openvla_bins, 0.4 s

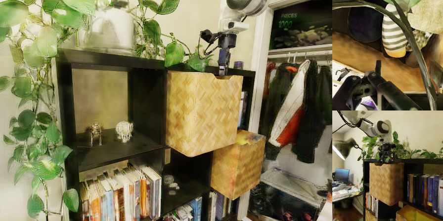R 253 -161 735, -5 97 22, 47 -17 87, 71. Camera 646, 3 -98 -18

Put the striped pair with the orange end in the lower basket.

128 128 128 128 129 128 203
